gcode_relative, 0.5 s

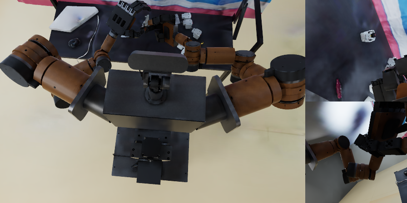R 440 78 209, -21 93 31, -18 -35 92, 38, tips -95 -74 149, -104 -125 151, -70 -129 147, -37 -90 43, -19 -109 36. L 457 104 219, 30 -62 -72, 93 5 35, 89, tips -97 66 156, -131 158 151, -107 179 149, -36 90 44, -19 109 34. Camera -296 -2 1281, 27 1 -96, 8 -100 1

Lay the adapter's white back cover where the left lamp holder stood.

T1 G91 G1 X-0.2 Y0.2 Z-0.3 A0.0 B0.0 C0.0 S36.2
T2 G91 G1 X0.9 Y-1.2 Z-1.1 A0.0 B0.0 C0.0 S68.3
T2 M100 (thumb) -0.1 3.9 -3.1
T2 M100 (index) 14.1 -16.3 2.0
T2 M100 (middle) 16.2 -19.8 2.8
